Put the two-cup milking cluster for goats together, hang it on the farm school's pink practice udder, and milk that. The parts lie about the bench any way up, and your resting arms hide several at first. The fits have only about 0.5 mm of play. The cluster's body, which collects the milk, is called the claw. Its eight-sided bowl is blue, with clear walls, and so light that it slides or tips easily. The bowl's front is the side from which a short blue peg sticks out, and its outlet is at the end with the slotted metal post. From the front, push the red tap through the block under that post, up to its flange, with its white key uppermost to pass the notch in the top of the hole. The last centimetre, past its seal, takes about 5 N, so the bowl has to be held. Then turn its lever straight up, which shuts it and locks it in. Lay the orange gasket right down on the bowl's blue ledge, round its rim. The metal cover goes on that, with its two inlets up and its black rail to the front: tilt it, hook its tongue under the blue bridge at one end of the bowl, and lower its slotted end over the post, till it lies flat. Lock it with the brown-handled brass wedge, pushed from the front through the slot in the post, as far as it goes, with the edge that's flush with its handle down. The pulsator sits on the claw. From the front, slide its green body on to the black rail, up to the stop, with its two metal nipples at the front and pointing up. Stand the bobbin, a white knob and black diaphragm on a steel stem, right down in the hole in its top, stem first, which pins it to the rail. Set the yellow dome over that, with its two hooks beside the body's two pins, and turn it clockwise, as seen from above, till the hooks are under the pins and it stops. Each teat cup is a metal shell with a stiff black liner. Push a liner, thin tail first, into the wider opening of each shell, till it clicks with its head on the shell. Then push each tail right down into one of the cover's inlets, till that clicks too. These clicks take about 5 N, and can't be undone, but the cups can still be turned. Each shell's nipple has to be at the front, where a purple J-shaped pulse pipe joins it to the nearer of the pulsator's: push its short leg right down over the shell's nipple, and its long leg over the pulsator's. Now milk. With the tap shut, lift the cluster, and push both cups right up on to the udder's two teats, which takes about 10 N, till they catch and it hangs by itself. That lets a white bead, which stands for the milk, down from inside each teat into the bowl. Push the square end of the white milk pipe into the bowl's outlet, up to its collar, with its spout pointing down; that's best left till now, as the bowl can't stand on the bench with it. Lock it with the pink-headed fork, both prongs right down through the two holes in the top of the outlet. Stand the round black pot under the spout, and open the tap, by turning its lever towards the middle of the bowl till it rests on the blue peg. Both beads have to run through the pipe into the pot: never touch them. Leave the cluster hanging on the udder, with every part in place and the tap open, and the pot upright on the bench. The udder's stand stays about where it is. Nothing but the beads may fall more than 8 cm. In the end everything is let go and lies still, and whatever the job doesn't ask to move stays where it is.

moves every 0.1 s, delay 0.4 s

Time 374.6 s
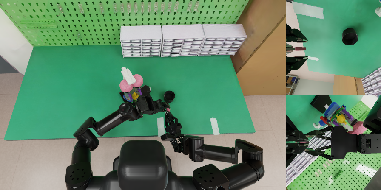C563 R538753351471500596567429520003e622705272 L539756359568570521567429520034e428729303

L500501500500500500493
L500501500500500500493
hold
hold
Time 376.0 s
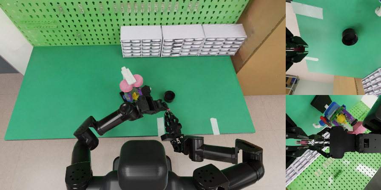C563 R538753351471500596567429520016e622705272 L539757359567571521568429521008e429728303

R508500471
R510504473
R505503481504496498500
R499499484509491496500
R499503489510489494500
R497502495512488493500 Le497495503
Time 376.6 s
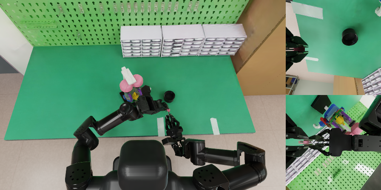C563 R540752345471499596567429520016e623704269 L539757359567571521568429520009e429728303

R497502498513488493500 Le496494504
R497501499513488494500
R496501498512488494500
R496500499512488494500
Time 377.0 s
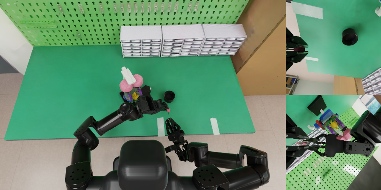C563 R538751338457488590561423519016e625703266 L539757359568571521568429521009e428728303

R496500499511489495505 L494486496502501497492
R497500500510491495505 L487473492504502494492
R497499500509492496500 L484468491505502492492
R499499501505496498500 L490482494503501495492
